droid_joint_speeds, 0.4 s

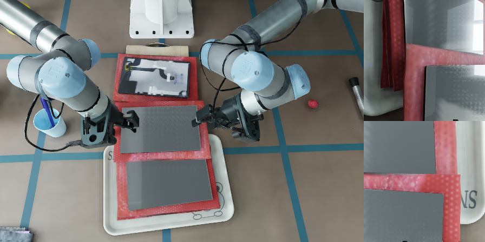R joints 42 -51 79 -67 125 63, 545 -124 67, -1 25 -97, 1 -97 -25, 66. L joints -43 -141 -70 37 -228 92, 540 114 77, 1 -64 -77, 2 -77 64, 61. Camera 850 2 799, -41 7 -91, 6 100 5

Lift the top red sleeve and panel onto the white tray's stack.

[0.06, 0.11, -0.18, 0.05, 0.04, -0.07, 0.25, -0.06, -0.10, 0.19, -0.06, 0.03, 0.01, 0.32]
